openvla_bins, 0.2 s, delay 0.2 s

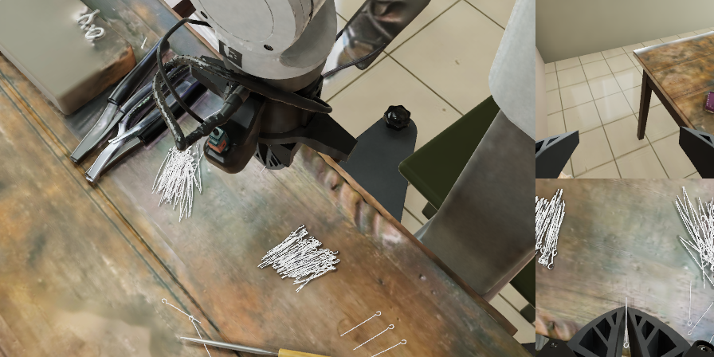R 5 -26 583, -3 44 90, -84 -49 22, 1. L 331 312 121, -77 51 39, -34 -84 43, 90. Camera 538, 0 -45 -89

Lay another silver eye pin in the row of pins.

148 154 113 126 141 152 0 128 128 128 128 128 128 255
